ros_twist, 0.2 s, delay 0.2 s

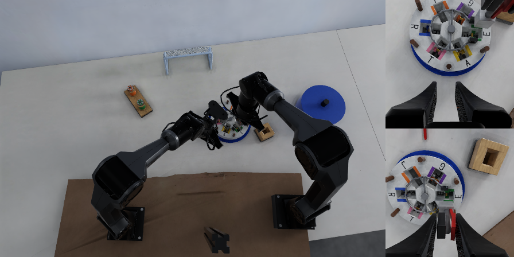R 311 -142 124, -1 1 -100, -83 -56 0, 21. L 291 -31 85, 24 -31 -92, -81 -59 -1, 24. Camera -11 44 991, 33 -1 -95, -7 -100 -1

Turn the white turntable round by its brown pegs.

right_twist: {linear: {x: 0.000, y: 0.000, z: 0.000}, angular: {x: 0.00, y: 0.00, z: 0.00}}
right_gripper: {position: 0.010}
left_twist: {linear: {x: -0.004, y: -0.004, z: -0.001}, angular: {x: 0.00, y: 0.00, z: 0.00}}
left_gripper: {position: 0.024}
